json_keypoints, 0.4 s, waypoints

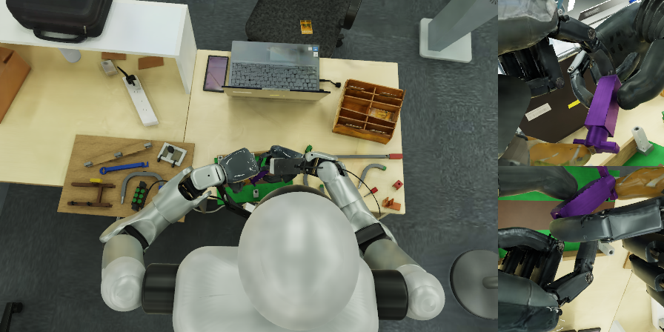R 346 19 195, -48 72 -51, 78 61 13, 19, tips 28 112 124, 18 137 133, 2 107 74, -19 110 78, -39 109 74. L 344 35 193, 29 -27 -92, -54 75 -39, 61, tips 55 -99 122, 64 -168 128, 28 -105 67, 7 -114 72, -12 -119 68. Camera -21 46 1323, 33 1 -94, 3 -100 0
{"right": {"points": [403.8, -67.2, 256.1, 331.0, 6.6, 192.5, 361.7, 30.7, 197.5], "thumb": [28.1, 111.6, 124.3], "index": [18.0, 137.2, 133.3], "middle": [2.0, 107.2, 74.1], "ring": [-19.5, 110.1, 77.6], "little": [-39.5, 108.7, 74.3]}, "left": {"points": [308.8, 68.3, 303.0, 321.7, 65.8, 177.0, 365.4, 5.1, 208.9], "thumb": [55.2, -98.9, 121.7], "index": [64.1, -167.6, 127.7], "middle": [28.3, -104.9, 67.4], "ring": [7.2, -114.0, 71.8], "little": [-12.5, -119.2, 67.9]}}

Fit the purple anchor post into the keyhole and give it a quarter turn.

{"right": {"points": [403.1, -67.2, 255.6, 338.0, 12.6, 193.2, 353.6, 24.8, 195.8], "thumb": [28.6, 113.0, 123.3], "index": [18.0, 135.1, 132.4]}, "left": {"points": [309.5, 68.6, 303.2, 332.5, 52.2, 184.5, 356.3, 19.5, 201.8], "thumb": [55.2, -98.6, 121.8]}}
